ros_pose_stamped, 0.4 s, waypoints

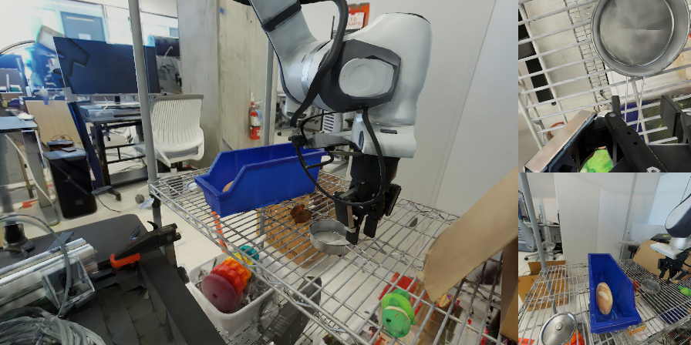R 634 -35 64, 1 0 -100, 99 -13 1, 42. Camera 231 -254 333, 56 75 -35, 80 -59 3
pose: {position: {x: 0.6344, y: -0.0351, z: 0.0642}, orientation: {x: 0.752, y: 0.659, z: 0.004, w: 0.002}}
gripper: {position: 0.0424}

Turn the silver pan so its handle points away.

pose: {position: {x: 0.6345, y: -0.0369, z: 0.0279}, orientation: {x: 0.761, y: 0.649, z: 0.001, w: 0.004}}
gripper: {position: 0.0422}
